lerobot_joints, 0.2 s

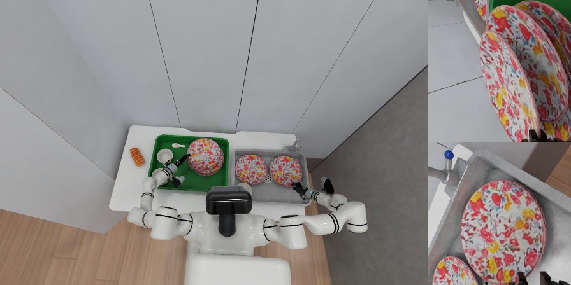R joints 15 49 -164 -71 17 -30 139, 303 -412 87, 51 34 -79, -62 -50 -61, 22. L joints -7 -100 99 54 48 41 38, 453 238 115, 76 -54 -37, -14 42 -90, 2. Camera -120 48 1435, 46 3 -89, 6 -100 0
{"right_j1.pos": 14.9, "right_j2.pos": 49.1, "right_j3.pos": -163.9, "right_j4.pos": -71.5, "right_j5.pos": 17.3, "right_j6.pos": -30.5, "right_j7.pos": 138.9, "right_grip.pos": 37, "left_j1.pos": -7.2, "left_j2.pos": -100.1, "left_j3.pos": 99.3, "left_j4.pos": 53.7, "left_j5.pos": 47.6, "left_j6.pos": 41.2, "left_j7.pos": 38.2, "left_grip.pos": 4}

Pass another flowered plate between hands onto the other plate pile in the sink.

{"right_j1.pos": 11.9, "right_j2.pos": 41.2, "right_j3.pos": -159.9, "right_j4.pos": -81.8, "right_j5.pos": 19.2, "right_j6.pos": -31.2, "right_j7.pos": 136.6, "right_grip.pos": 46, "left_j1.pos": -5.3, "left_j2.pos": -98.8, "left_j3.pos": 105.3, "left_j4.pos": 65.4, "left_j5.pos": 51.0, "left_j6.pos": 36.0, "left_j7.pos": 32.1, "left_grip.pos": 0}
